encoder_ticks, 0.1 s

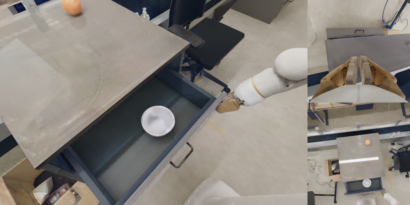R joints -48 10 39 120 38 38 -224, 288 -237 -154, 36 40 -84, -18 91 36, 0. Camera 246 174 402, 38 -38 -84, -71 -70 0
1499,2163,2493,3414,2482,2483,-505,0

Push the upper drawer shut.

1554,2196,2482,3369,2453,2450,-458,0
